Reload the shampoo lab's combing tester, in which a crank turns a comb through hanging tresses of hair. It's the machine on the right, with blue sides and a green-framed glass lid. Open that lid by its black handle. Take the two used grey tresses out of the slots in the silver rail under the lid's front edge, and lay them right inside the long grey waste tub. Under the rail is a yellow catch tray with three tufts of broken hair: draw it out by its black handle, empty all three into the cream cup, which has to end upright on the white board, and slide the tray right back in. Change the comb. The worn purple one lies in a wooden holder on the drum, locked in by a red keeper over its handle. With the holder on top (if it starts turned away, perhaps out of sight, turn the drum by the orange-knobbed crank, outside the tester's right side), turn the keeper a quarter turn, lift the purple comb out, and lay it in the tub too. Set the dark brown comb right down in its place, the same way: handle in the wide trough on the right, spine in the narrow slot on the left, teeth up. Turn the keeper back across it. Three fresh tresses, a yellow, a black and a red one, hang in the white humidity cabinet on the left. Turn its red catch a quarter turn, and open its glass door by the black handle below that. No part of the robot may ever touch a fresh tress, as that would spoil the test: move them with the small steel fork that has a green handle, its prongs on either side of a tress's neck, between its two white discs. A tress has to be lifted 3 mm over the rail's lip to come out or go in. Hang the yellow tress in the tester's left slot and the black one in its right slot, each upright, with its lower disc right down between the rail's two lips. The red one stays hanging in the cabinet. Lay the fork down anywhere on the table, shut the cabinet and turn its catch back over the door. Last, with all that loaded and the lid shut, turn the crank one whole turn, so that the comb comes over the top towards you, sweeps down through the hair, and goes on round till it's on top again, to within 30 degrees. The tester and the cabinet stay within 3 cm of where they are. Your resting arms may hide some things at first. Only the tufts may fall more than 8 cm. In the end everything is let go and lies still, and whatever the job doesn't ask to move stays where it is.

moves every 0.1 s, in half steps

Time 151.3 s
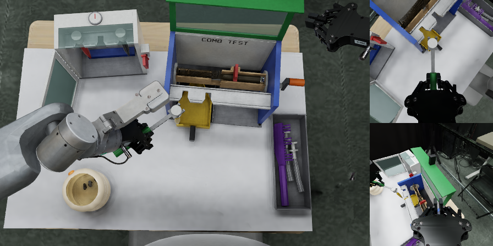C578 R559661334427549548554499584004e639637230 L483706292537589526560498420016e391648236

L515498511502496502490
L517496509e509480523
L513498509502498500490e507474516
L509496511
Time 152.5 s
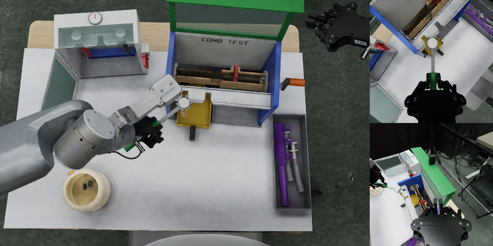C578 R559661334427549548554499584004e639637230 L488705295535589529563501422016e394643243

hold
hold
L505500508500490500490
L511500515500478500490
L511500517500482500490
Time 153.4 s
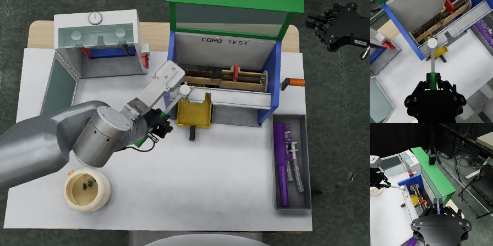C578 R559661334427549548554499584004e639637230 L491705300529589535577500436016e398642249

hold
hold
L498506500
L498510500
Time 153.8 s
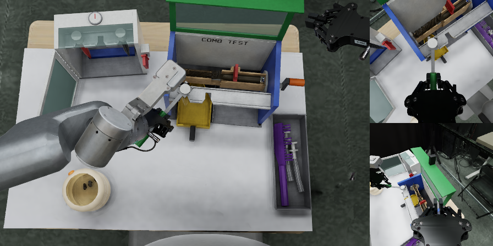C578 R559661334427549548554499584004e639637230 L492705300529589535577500437016e398642250

L500512498e502496502
L500514500e502496502
L500512502
L500512500
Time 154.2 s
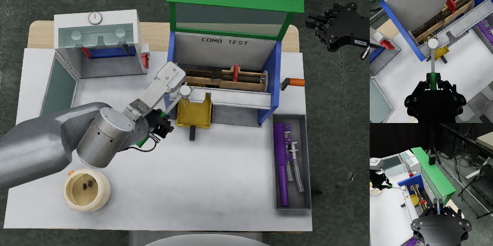C578 R559661334427549548554499584004e639637230 L492708300529589535577500437016e399641250

L500508498
L500504498
hold
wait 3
L493500491
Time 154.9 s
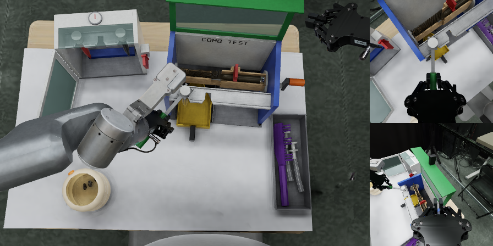C578 R559661334427549548554499584004e639637230 L492709300529589535577500437016e399642250

L483500483
L479500479
L479500479
L485500481
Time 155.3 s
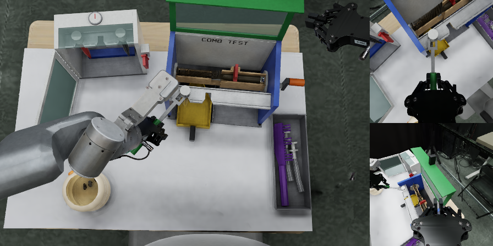C578 R559661334427549548554499584004e639637230 L488709296529589535577500437016e395642245

L491500485
L481498479500516500490
L468496472500530500490
L448496475488514499490
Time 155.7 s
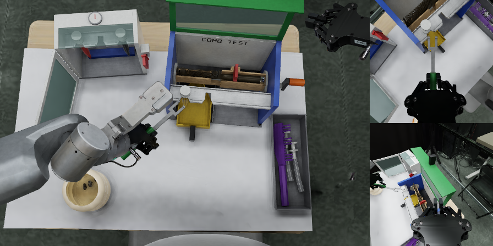C578 R559661334427549548554499584004e639637230 L483709291534590529568498427016e391643237

L437496476478496499490
L434494504484480499490
L434498522490468501490
L441502536500466502490
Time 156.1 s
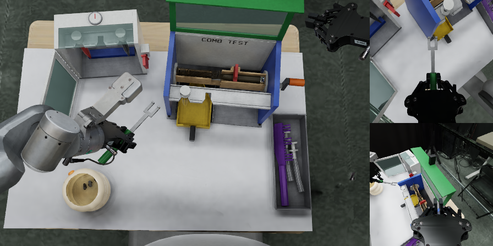C578 R559661334427549548554499584004e639637230 L472709290531592523576490436016e388642230

L451502543506466502490
L459502545508466505490
L465502550510466505490
L473500552510468505490
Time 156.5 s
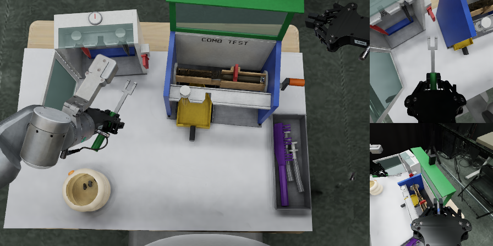C578 R559661334427549548554499584004e639637230 L463709301521591535590496457016e387642229

L476500555508468505490
L486500555506474502490
L493498552506480502490
L493500542504484502490
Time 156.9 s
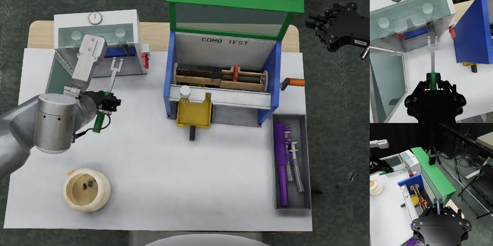C578 R559661334427549548554499584004e639637230 L459709313510589544598500478016e390642236

L496500524502490500490
L501500520
L503500522
L505500520
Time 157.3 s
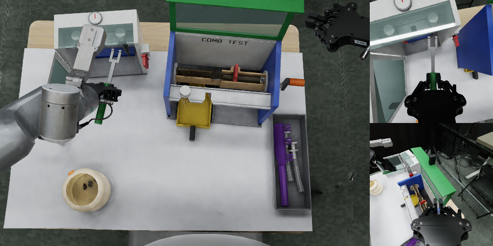C578 R559661334427549548554499584004e639637230 L459709318509589545598500481016e392642239

L505500516
L503498514
L503498514
L503498514
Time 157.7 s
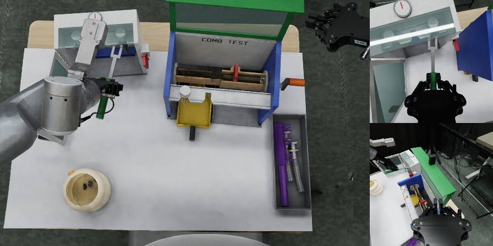C578 R559661334427549548554499584004e639637230 L460709321509589545598500481016e393642242

L503498512
L501498510
L502498506
hold
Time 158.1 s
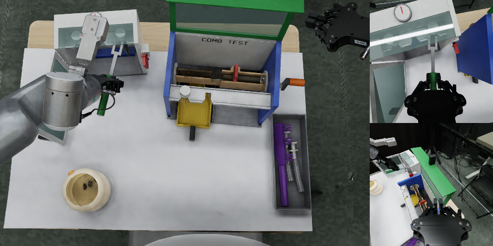C578 R559661334427549548554499584004e639637230 L460709322509589545598500481016e394642243

hold
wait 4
L501500510
L505500520
L506500524
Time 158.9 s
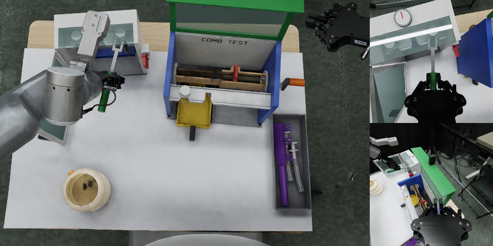C578 R559661334427549548554499584004e639637230 L461709325509589545598500481016e395641245

L507500522
L505500522
L505498522
L505498522
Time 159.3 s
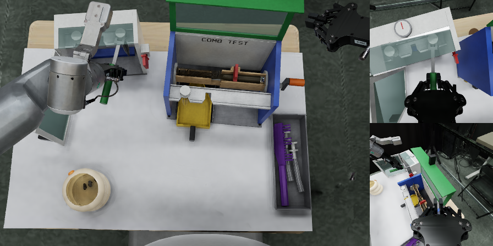C578 R559661334427549548554499584004e639637230 L462709330509589545598500481016e397641248

L505500522
L501490512e505510508
L500480504e502508502
L503482490
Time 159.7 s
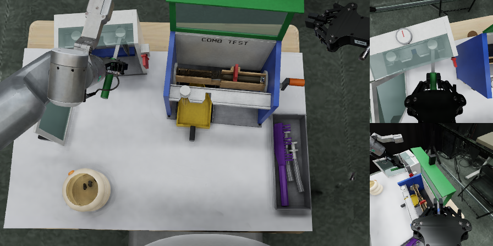C578 R559661334427549548554499584004e639637230 L462706332509589545598500481016e398642249

L499486480
L502492464
L503496454
L504496440500502500490
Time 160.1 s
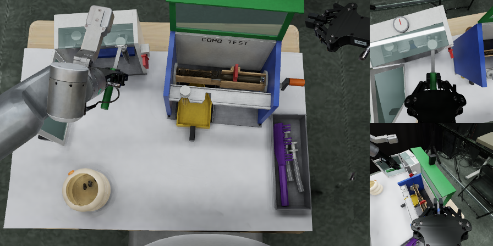C578 R559661334427549548554499584004e639637230 L463705324509589545598500481016e395642245

L504494432500506500490
L503496454
L507488456498514500490
L514478443498524500490
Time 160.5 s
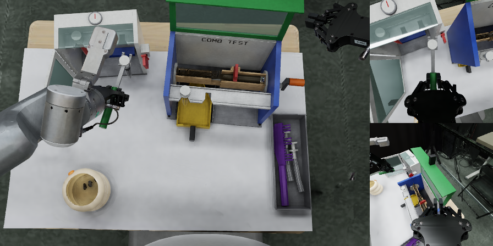C578 R559661334427549548554499584004e639637230 L465703312513590543596500472016e392642239

L511480457500518500490
L511480457498522500490
L520474443496530498490
L513478461498520498490
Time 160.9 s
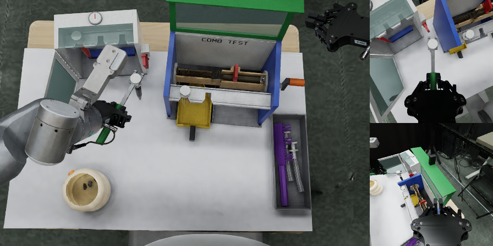C578 R559661334427549548554499584004e639637230 L468699302520590538589499455016e389641234

L518482463498522498490
L531482448494530498490
L522486465498520500490
L535496480500516498490
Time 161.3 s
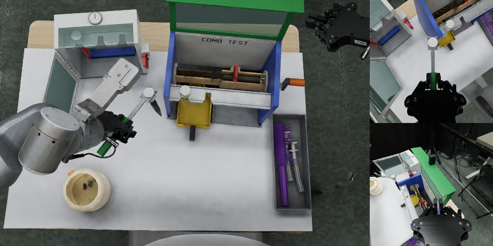C578 R559661334427549548554499584004e639637230 L473697295526591532582497442016e389640232

L556504478498522498490
L549508479496520500490e514480533
L551514487500516500490e520478537
L558516498506516500490
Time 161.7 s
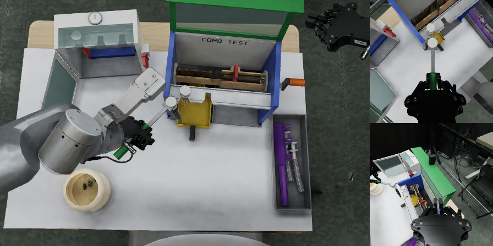C578 R559661334427549548554499584004e639637230 L485699292532591528572496431016e392638240

L553518493504514500490
L549520489502512500490
L545520493504510500490
L538518495504508500490
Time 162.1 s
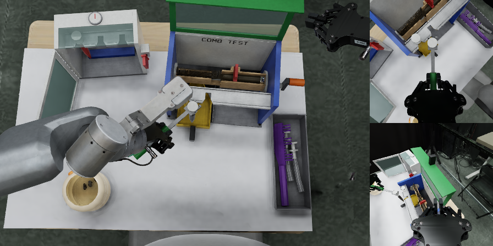C578 R559661334427549548554499584004e639637230 L494702291534590528567498425016e397638248

L530514494502508500490e520490525
L522510495e515488517
L516506505502500502490
L513504509504496500490
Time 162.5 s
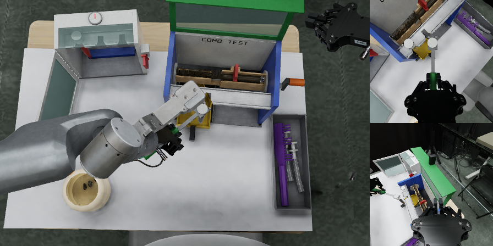C578 R559661334427549548554499584004e639637230 L499704291534589529565499424016e400637252

L514504507
L510506503
L510506505500498500490
L510504507
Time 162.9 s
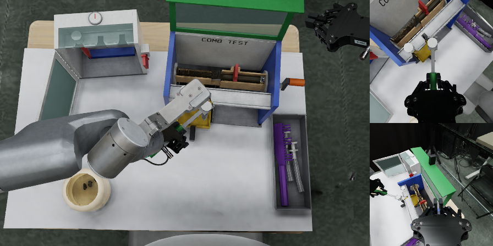C578 R559661334427549548554499584004e639637230 L501705292534589530566500425016e402637254

L510504505500496502490
L506504502
hold
hold
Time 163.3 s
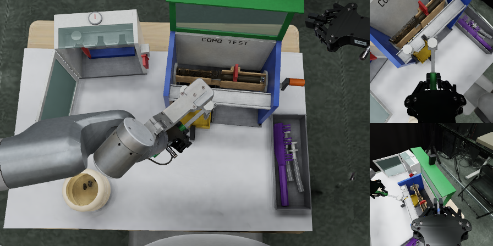C578 R559661334427549548554499584004e639637230 L502705292533589530567500426016e404637256

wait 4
L505500510500492500490
L509500519500486500490
L511500519502488500490
L509500517502490500490
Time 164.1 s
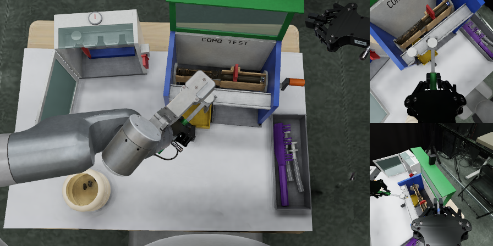C578 R559661334427549548554499584004e639637230 L504705296530589534573501432016e407636259

L509500517500490500490
L509500517500490500490
L505500510
hold
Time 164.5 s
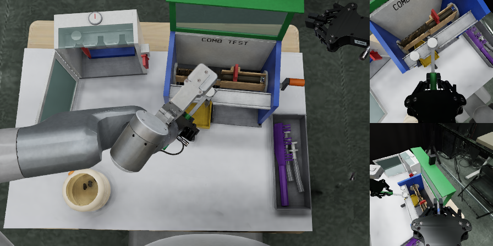C578 R559661334427549548554499584004e639637230 L505705299528589535577501436016e409636261

hold
L500506498
L500510498
L500512498
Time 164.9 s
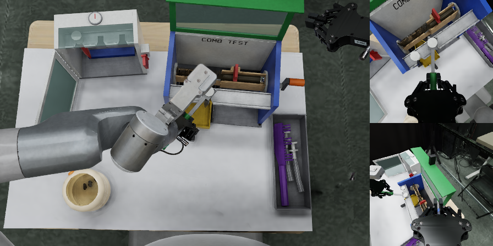C578 R559661334427549548554499584004e639637230 L505706299528589536577501436016e409636261

L502512498
L502514498
L500514498e498520500
L500510498e498518500
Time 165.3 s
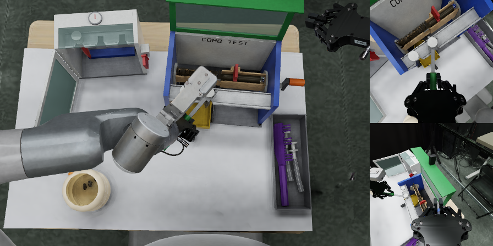C578 R559661334427549548554499584004e639637230 L505709299528589536577501436016e409638261

L500504498
hold
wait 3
L491500491
L483500483
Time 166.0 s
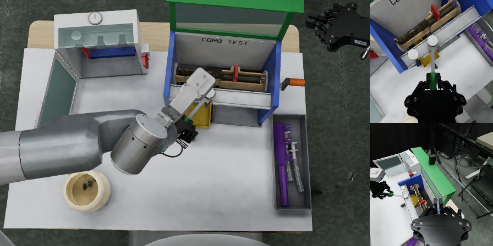C578 R559661334427549548554499584004e639637230 L505709298528589535577501436016e409639261

L481500481
L481500481
L479500479
L479500477
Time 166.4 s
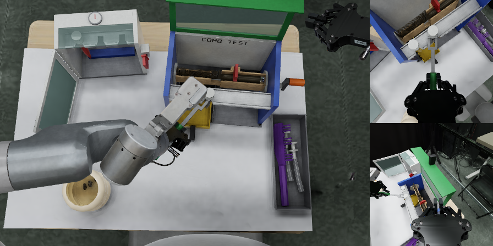C578 R559661334427549548554499584004e639637230 L500709293528589535577501436016e404639256

L472498474500508500490
L464496472500518500490
L452510473488518499490
L447524477478516501490
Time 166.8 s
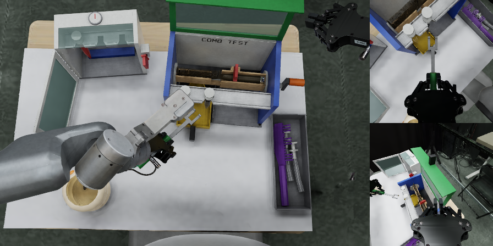C578 R559661334427549548554499584004e639637230 L493710287532591526568497427016e397641247

L451542489484498501490
L460556493490486501490
L465566486488486501490
L479544491490490499490
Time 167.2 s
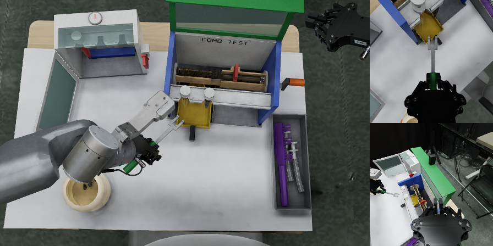C578 R559661334427549548554499584004e639637230 L485721285530593521573492432016e393644242

L478546495498486500490
L474560498506480500490
L471572488504478502490
L483546487500486502490
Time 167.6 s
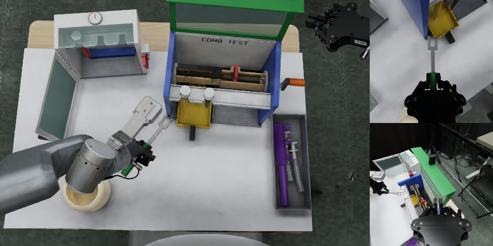C578 R559661334427549548554499584004e639637230 L480730286527592528581495441016e392648239

L482544495506490500490
L477554509514486501490e495532480
L476562498510486501490e497534482
L484542495504490500490
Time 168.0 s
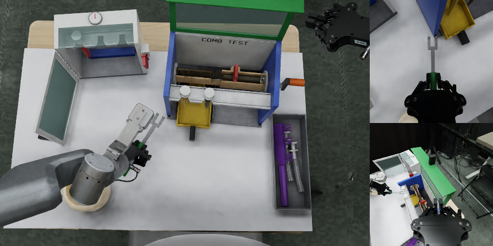C578 R559661334427549548554499584004e639637230 L475741288523589538586500449016e391653236

L490536493
L498534500502500500490
L500532496
L500526494
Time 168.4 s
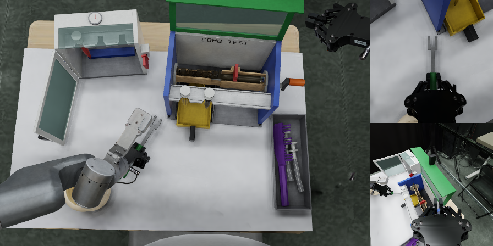C578 R559661334427549548554499584004e639637230 L474747288522589540587501450016e392655237

L502522498
L502516498
L502514496
L502512498
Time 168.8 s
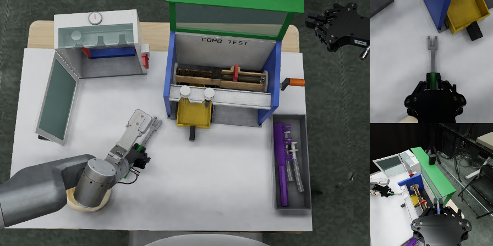C578 R559661334427549548554499584004e639637230 L474750288522589540587501450016e392656237

L502514498
L502514498
L502512496
L502506496
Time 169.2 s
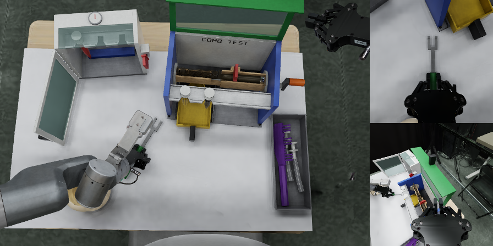C578 R559661334427549548554499584004e639637230 L474752288522589540587501450016e393657238

L502502498
L502500500500500500519
L502500500500500500519
L502502498500500498515
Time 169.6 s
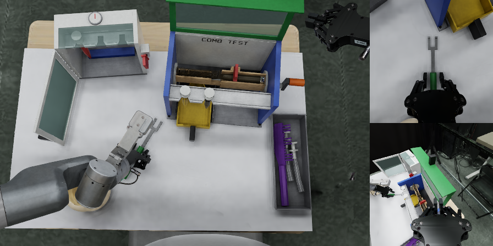C578 R559661334427549548554499584004e639637230 L474752288522589540587501450031e393657238

L502502498
hold
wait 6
L489466491498504502500
L475432480498508502500
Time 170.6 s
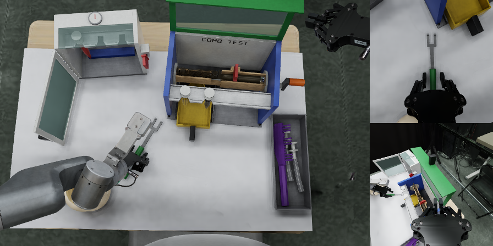C578 R559661334427549548554499584004e639637230 L473751286522590538586500449033e392656236

L458416497498520500500
L443420508496532502500
L423420515500532502500
L418420503502534502500
